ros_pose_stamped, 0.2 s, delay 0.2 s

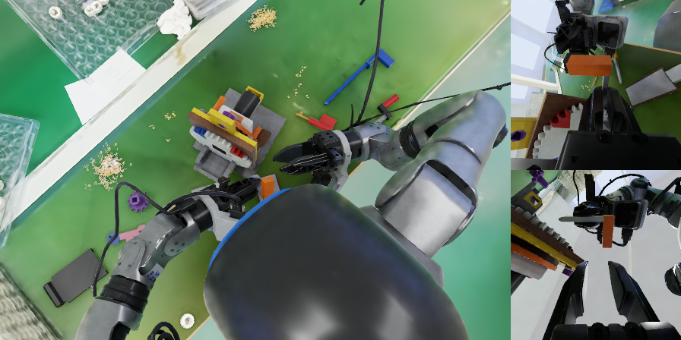R 153 -106 157, 44 87 23, -75 21 63, 25. L 163 -56 116, -18 -89 -42, -48 45 -75, 5. Camera 91 14 765, 14 -13 -98, -69 -72 0
right_pose: {position: {x: 0.1532, y: -0.1064, z: 0.1566}, orientation: {x: -0.123, y: 0.608, z: 0.615, w: 0.487}}
right_gripper: {position: 0.0249}
left_pose: {position: {x: 0.1633, y: -0.0558, z: 0.1156}, orientation: {x: 0.166, y: -0.825, z: 0.499, w: 0.207}}
left_gripper: {position: 0.0048}

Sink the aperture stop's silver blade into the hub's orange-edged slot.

right_pose: {position: {x: 0.1343, y: -0.0991, z: 0.1479}, orientation: {x: -0.148, y: 0.599, z: 0.621, w: 0.484}}
right_gripper: {position: 0.0236}
left_pose: {position: {x: 0.1633, y: -0.0557, z: 0.1155}, orientation: {x: 0.168, y: -0.824, z: 0.499, w: 0.208}}
left_gripper: {position: 0.0000}
